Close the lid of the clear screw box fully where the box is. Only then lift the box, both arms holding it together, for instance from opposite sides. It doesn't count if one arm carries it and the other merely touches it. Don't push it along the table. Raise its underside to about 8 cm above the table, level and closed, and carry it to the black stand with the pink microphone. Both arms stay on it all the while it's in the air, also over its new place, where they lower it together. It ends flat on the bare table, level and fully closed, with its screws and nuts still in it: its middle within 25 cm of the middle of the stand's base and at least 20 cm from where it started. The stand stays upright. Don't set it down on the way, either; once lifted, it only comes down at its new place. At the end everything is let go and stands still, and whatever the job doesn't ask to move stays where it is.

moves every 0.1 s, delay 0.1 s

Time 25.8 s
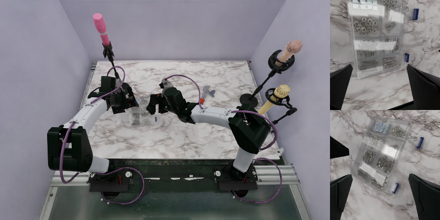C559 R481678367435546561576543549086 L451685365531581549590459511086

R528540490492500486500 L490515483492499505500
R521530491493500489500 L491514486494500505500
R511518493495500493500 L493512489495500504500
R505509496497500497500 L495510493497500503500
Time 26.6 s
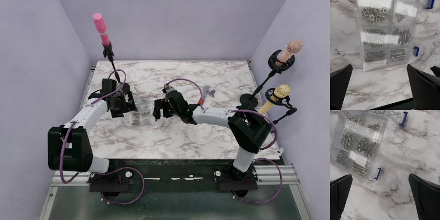C559 R489688364442558557581536545086 L449689360528586543592464514086

L500499502
L500499502
L500499502
L500499502
L500499502
L500499502
L500499502
L500499502
L500499502
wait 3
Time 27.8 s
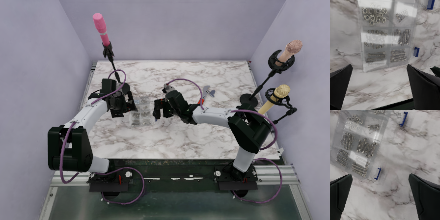C559 R488688364442558557581536546086 L449689360527586543592463514086

hold
hold
hold
hold
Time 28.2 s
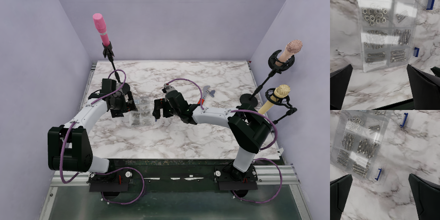C559 R488688364442558557581537545086 L449689361527586544592463514086

hold
hold
hold
hold
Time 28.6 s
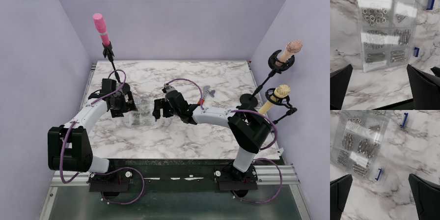C559 R488688364442558557581537545086 L449689361527586544592463514086

hold
hold
hold
hold
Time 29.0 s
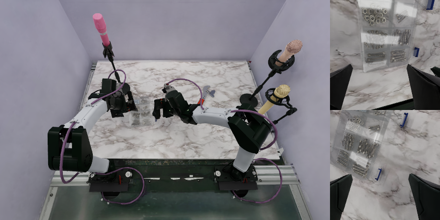C559 R488688364442558557581537545086 L449689361527586544592463514086

hold
hold
hold
hold
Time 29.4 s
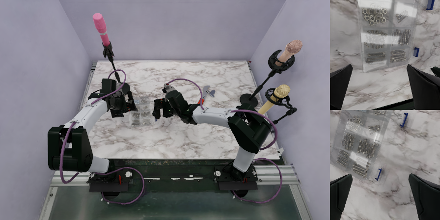C559 R488688364442558557581537545086 L449689361527586544592463514086

done
